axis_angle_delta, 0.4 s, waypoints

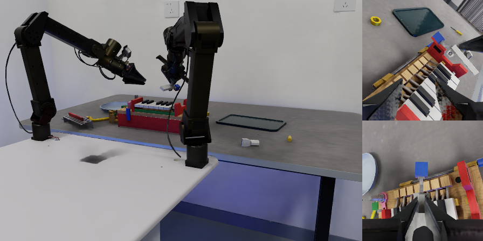R 309 -79 190, 59 36 -72, -15 -83 -54, 7. L 326 68 186, 31 -81 -50, -70 -55 46, 39. Camera -817 -631 371, 88 40 -26, 41 -91 -1

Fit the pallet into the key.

right position: -0.3 -1.3 -0.4; rotation: -0.99 0.03 0.17 15.3; gripper: 0.0
left position: -0.9 -0.1 -0.9; rotation: 0.52 -0.46 -0.72 18.8; gripper: 4.0
